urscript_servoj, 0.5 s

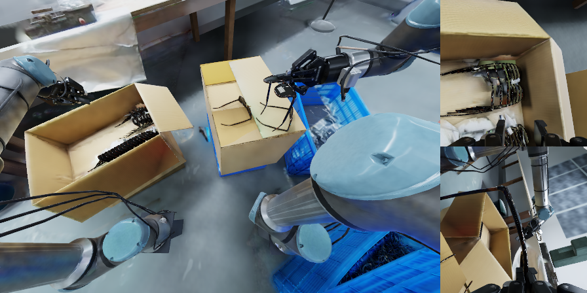R joints 57 -84 81 -16 -36 -56, 462 -191 818, -2 98 -19, 31 18 93, 6. L joints 119 -80 91 -112 -122 -180, 528 590 662, 39 -39 -84, 33 -79 52, 35. Camera 69 -3 1108, 45 1 -89, 1 -100 0
servoj([0.9893, -1.4596, 1.4170, -0.2862, -0.6262, -0.9829]) # right
rq_move(237) # right
servoj([2.0810, -1.3938, 1.5883, -1.9476, -2.1238, -3.1358]) # left
rq_move(153) # left

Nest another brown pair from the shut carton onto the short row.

servoj([0.8607, -1.4626, 1.5291, -0.0189, -0.4146, -1.0199]) # right
rq_move(255) # right
rq_move(155) # left
